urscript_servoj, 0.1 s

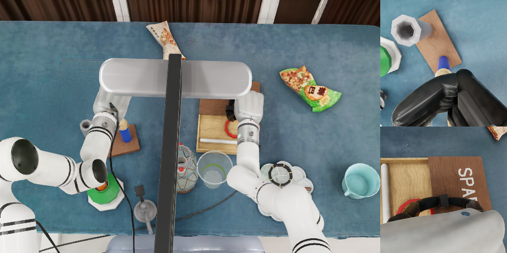R joints 67 -117 21 -31 -22 46 -28, 601 -134 35, 29 46 -84, 95 -20 22, 15, tips 2 103 114, -13 118 145, -18 70 92, -34 75 80, -51 77 69. L joints -90 -72 6 -97 -6 54 51, 511 171 158, 1 -3 -100, 97 -24 1, 40, tips -1 94 123, 16 130 147, 20 69 88, 37 74 78, 53 77 69. Camera 7 -18 1209, 42 0 -91, 0 -100 0
servoj([1.1737, -2.0438, 0.3611, -0.5462, -0.3824, 0.8098, -0.4951]) # right
rq_move(219) # right
set_thumb([0.002, 0.103, 0.114]) # right
set_index([-0.013, 0.118, 0.145]) # right
set_middle([-0.018, 0.070, 0.092]) # right
set_ring([-0.034, 0.075, 0.080]) # right
set_little([-0.051, 0.077, 0.069]) # right
servoj([-1.5712, -1.2540, 0.1051, -1.6905, -0.0991, 0.9347, 0.8938]) # left
rq_move(156) # left
set_thumb([-0.001, 0.094, 0.123]) # left
set_index([0.016, 0.130, 0.147]) # left
set_middle([0.020, 0.069, 0.088]) # left
set_ring([0.037, 0.074, 0.078]) # left
set_little([0.053, 0.077, 0.069]) # left

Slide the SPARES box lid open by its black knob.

rq_move(234) # right
rq_move(139) # left
set_thumb([-0.001, 0.095, 0.122]) # left
set_index([0.017, 0.129, 0.147]) # left
